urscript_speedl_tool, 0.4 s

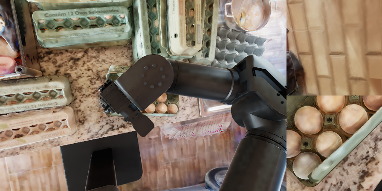R 35 641 -25, 0 100 0, -74 0 -67, 48. L -433 407 118, 16 25 95, 99 1 -17, 95. Camera 694, 23 97 -4, 97 -23 0

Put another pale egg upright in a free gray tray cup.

speedl(in_tool([0.000, 0.001, 0.001, 0.00, 0.00, -0.01]), a=5) # right
rq_move(172) # right
speedl(in_tool([0.000, 0.000, 0.000, 0.00, 0.00, 0.00]), a=5) # left
rq_move(0) # left
